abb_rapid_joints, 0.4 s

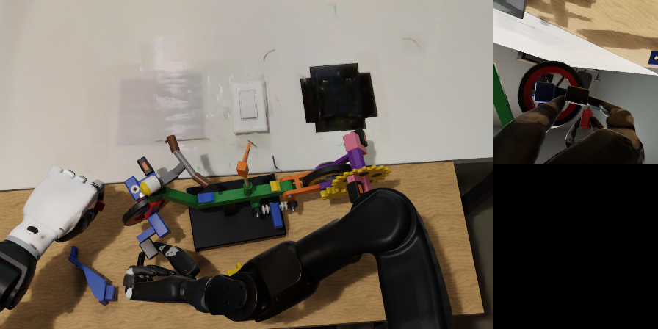R joints -86 -11 102 -13 -98 -4 28, 385 148 115, 86 33 -38, -44 86 -27, 21, tips 15 89 169, 14 129 188, 6 91 124, -8 97 116, -31 110 118. L joints -38 61 -34 -17 30 4 -24, 460 221 156, 25 -27 -93, 80 -49 35, 14, tips -11 101 162, -12 141 168, -3 110 116, 11 112 111, 35 114 109. Camera 139 15 1118, 35 -4 -94, -12 -99 0
T_ROB_R: MoveAbsJ [-85.5,-11.2,101.8,-13.4,-98.1,-3.7,28.0], vmax, fine, tool0;
T_ROB_R: g_MoveTo 21.5;
T_ROB_R: Set_thumb [14.7,89.2,168.6];
T_ROB_R: Set_index [13.5,128.5,188.3];
T_ROB_R: Set_middle [6.2,91.4,123.9];
T_ROB_R: Set_ring [-8.5,96.9,116.3];
T_ROB_R: Set_little [-30.5,110.3,118.3];
T_ROB_L: MoveAbsJ [-38.4,60.6,-34.3,-17.0,29.6,4.0,-24.1], vmax, fine, tool0;
T_ROB_L: g_MoveTo 13.6;
T_ROB_L: Set_thumb [-11.2,100.6,161.7];
T_ROB_L: Set_index [-12.1,140.9,168.1];
T_ROB_L: Set_middle [-3.3,110.4,115.7];
T_ROB_L: Set_ring [10.9,112.1,111.1];
T_ROB_L: Set_little [34.5,113.6,109.3];

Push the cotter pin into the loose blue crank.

T_ROB_R: MoveAbsJ [-85.7,-11.1,102.0,-13.4,-98.1,-3.5,28.0], vmax, fine, tool0;
T_ROB_R: g_MoveTo 0.0;
T_ROB_R: Set_thumb [14.8,88.7,168.8];
T_ROB_R: Set_index [13.5,128.2,188.2];
T_ROB_L: MoveAbsJ [-43.6,59.2,-31.0,-14.6,15.4,5.8,-29.9], vmax, fine, tool0;
T_ROB_L: g_MoveTo 0.0;
T_ROB_L: Set_index [-12.1,140.8,168.0];
